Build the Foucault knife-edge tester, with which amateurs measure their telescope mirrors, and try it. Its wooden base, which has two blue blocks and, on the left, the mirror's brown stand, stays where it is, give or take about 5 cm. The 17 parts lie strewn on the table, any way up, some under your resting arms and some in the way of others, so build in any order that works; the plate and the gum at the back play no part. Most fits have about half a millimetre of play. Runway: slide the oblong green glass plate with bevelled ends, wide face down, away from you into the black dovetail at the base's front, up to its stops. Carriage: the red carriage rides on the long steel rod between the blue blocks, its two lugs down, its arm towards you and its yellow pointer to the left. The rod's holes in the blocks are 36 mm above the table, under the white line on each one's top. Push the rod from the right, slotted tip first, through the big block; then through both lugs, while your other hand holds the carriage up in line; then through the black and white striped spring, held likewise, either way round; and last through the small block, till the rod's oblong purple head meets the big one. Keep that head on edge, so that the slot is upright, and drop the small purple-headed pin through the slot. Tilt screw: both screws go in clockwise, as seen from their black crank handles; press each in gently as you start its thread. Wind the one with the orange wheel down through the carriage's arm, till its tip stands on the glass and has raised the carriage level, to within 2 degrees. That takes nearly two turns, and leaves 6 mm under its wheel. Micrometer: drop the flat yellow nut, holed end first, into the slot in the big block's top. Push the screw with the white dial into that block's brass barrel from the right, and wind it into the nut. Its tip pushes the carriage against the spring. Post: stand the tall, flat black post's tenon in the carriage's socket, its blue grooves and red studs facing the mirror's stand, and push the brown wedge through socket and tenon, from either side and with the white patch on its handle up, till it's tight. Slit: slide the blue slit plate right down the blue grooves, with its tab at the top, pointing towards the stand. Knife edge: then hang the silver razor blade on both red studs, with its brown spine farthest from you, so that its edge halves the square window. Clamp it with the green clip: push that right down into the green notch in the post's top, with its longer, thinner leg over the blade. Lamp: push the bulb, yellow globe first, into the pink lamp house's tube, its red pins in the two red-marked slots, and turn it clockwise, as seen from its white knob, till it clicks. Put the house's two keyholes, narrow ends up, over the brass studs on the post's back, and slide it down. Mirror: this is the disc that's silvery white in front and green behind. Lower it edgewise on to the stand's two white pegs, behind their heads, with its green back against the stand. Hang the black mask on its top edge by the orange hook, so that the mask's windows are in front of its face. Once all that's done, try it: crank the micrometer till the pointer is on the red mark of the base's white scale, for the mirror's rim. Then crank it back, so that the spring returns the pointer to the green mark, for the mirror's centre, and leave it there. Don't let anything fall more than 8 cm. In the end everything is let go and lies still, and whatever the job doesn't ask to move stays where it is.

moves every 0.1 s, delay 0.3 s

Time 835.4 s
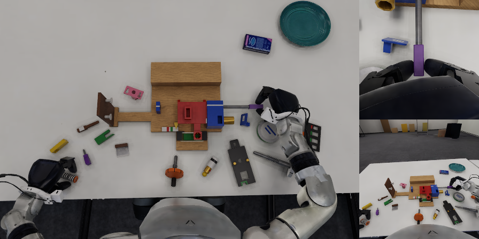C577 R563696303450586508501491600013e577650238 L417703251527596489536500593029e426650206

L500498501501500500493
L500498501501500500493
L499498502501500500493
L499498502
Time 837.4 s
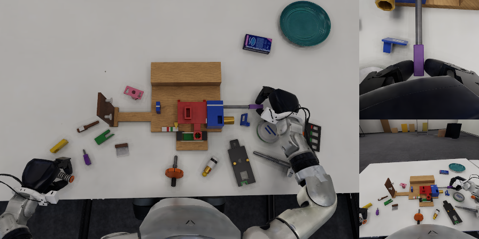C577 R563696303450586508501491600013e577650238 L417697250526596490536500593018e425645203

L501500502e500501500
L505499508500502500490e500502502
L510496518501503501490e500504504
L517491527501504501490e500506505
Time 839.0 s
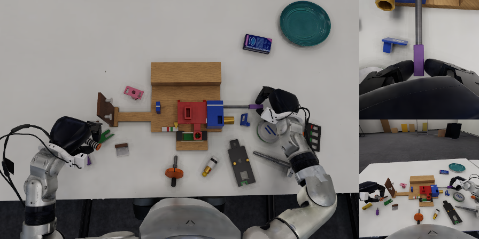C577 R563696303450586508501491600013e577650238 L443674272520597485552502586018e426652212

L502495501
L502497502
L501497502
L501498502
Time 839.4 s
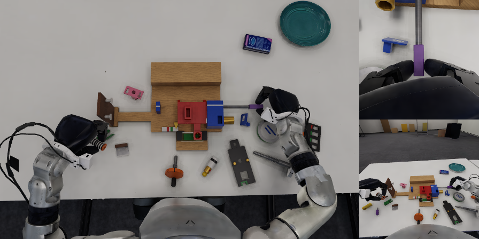C577 R563696303450586508501491600013e577650238 L447669271519597484554503584018e426652214

L501498502
L501498501
hold
hold
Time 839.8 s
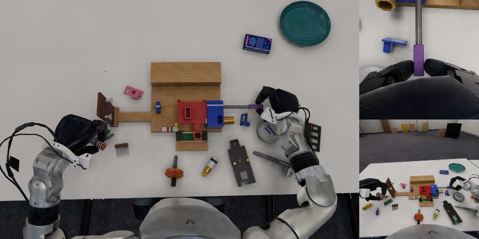C577 R563696303450586508501491600013e577650238 L448669272520597485554502584018e426652214

hold
hold
L500501501499499501490e501502502
L502504504499498502490e503507507
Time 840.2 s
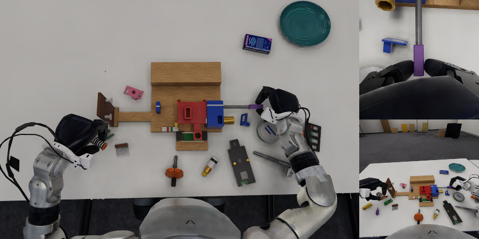C577 R563696303450586508501491600013e577650238 L448668272519597485555502584018e426653214

L505507508498496504490e506515513
L510509512498494505490e511521520
L514506515498493506490e515523526
L519502516499492505490e518521529
L523498515500492504490e520518531
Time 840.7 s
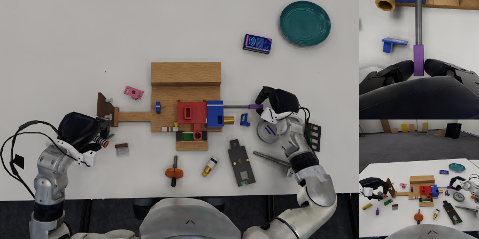C577 R563696303450586508501491600013e577650238 L450669274518597486552503585018e428656217

L525494513501493502490e520514529
L522492510501494501490e518509524
L515494506501496501490e512505516
L508498502e506502507
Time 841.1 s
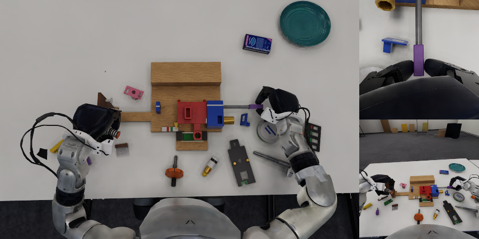C577 R563696303450586508501491600013e577650238 L457669280516598487545504589018e434664227

L504501500
L503501500
L503500500
L503500500
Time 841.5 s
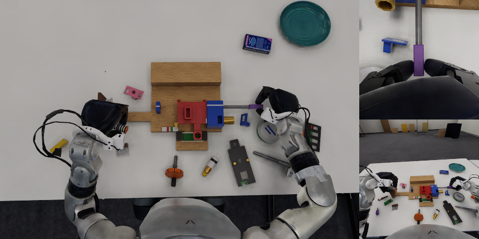C577 R563696303450586508501491600013e577650238 L462667282516598489540503591018e439666233

L503500500
hold
hold
hold
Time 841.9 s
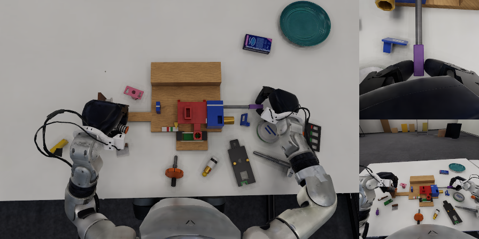C577 R563696303450586508501491600013e577650238 L462667282516598489541504591018e439666233

L521507515500493500490
L541513530499485500490
L551524538500480500490
L548534538500478500490
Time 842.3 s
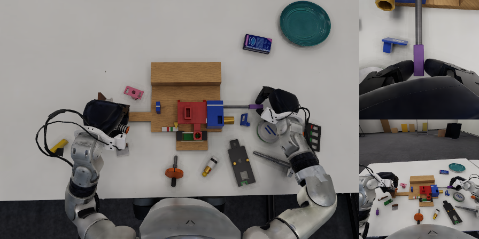C577 R563696303450586508501491600013e577650238 L464667283516598489540503591018e441666234

L539537532501480500490
L532534529503483501490
L523529522503487501490
L519525518503490501490
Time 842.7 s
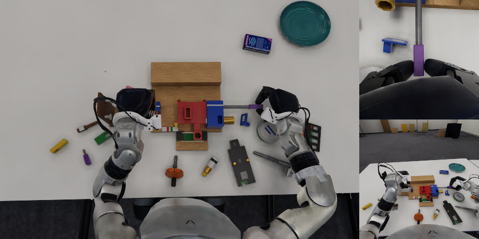C577 R563696303450586508501491600013e577650238 L483675294521597492522503598018e456669244

L511520513502493502490
L508518508502496502490
L504510504
L503504502
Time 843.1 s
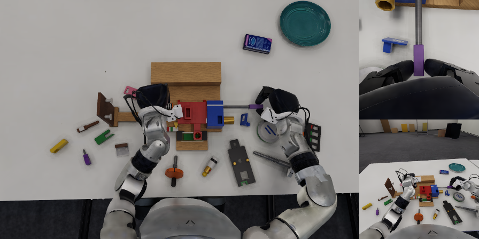C577 R563696303450586508501491600013e577650238 L492685301524597498506501600018e468672245

L504502500
L503501499
L503501499
L504500499
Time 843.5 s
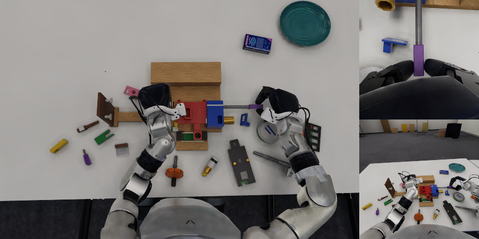C577 R563696303450586508501491600013e577650238 L493689303522597500502499600018e471672245

L503500499
hold
hold
hold
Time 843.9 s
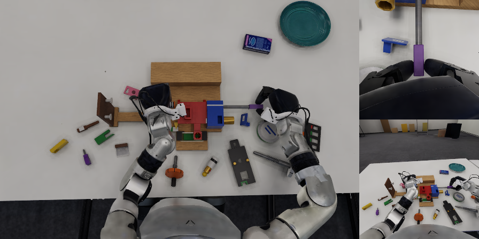C577 R563696303450586508501491600013e577650238 L493689303522598500502499600017e471672245

hold
L501503500
L502505501500501499490
L502507501
L501508501499500498490
L500506500
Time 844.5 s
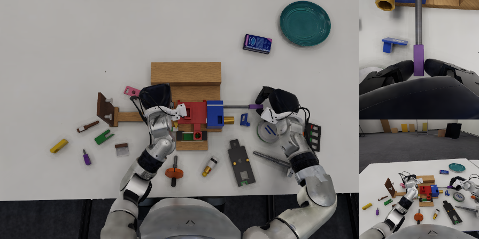C577 R563696303450586508501491600013e577650238 L493689303522598500503499600017e471672245

L499503500
hold
hold
hold
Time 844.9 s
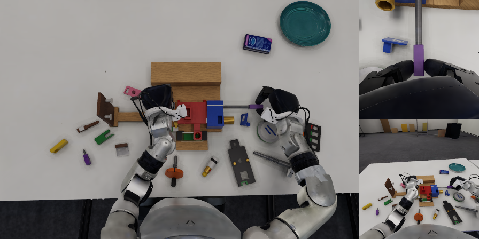C577 R563696303450586508501491600013e577650238 L494691303524597500504499600017e471673244

hold
hold
hold
L499501500
L499502500
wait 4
L500503500
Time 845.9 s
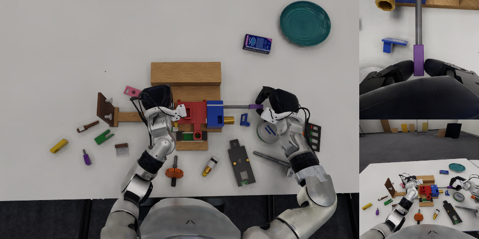C577 R563696303450586508501491600013e577650238 L494691303524597500504499600017e471673244

L500506500
L500506500
L501506500
L501507501
L501506500
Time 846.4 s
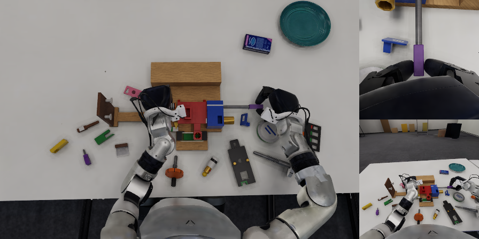C577 R563696303450586508501491600013e577650238 L493693303524597500503499600017e471673243

L500506500
L501507500
L501506500
L501503500
